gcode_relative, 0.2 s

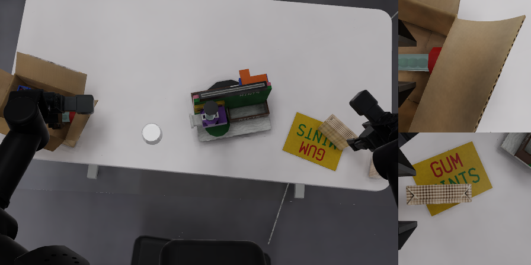R 476 -380 146, 16 20 -97, 79 -61 1, 57. L 433 470 83, 9 6 -99, -98 -16 -10, 47. Camera 130 17 1420, 22 3 -97, 14 -99 0

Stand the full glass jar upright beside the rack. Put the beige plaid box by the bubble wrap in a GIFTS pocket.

T1 G91 G1 X-0.2 Y4.2 Z-13.4 A0.3 B-0.1 C0.3 S55.8
T2 G91 G1 X3.5 Y-0.6 Z-15.8 A0.0 B0.6 C-0.5 S45.9
